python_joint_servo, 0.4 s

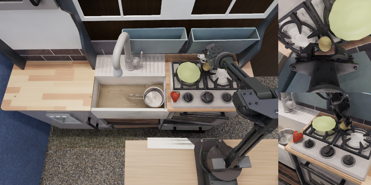R joints 4 19 15 -18 41 44, 377 -8 58, 27 -21 -94, 48 87 -6, 48. Camera 0 249 700, 36 4 -93, 1 -100 -3
arm.servo_j([0.074, 0.328, 0.262, -0.318, 0.709, 0.766])
arm.gripper.move(0.048)

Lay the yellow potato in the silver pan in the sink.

arm.servo_j([0.051, 0.418, 0.237, -0.354, 0.650, 0.809])
arm.gripper.move(0.049)
